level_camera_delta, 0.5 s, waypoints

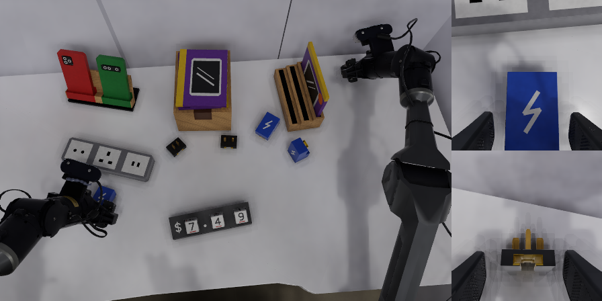R 337 769 541, -16 83 53, 96 1 28, 60. L -279 766 179, 9 95 31, 95 1 -31, 57. Camera 799, 0 93 37, 100 0 0

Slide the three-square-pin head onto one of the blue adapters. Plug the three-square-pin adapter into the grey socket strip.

R502509497497501500467 L500503498500500500467
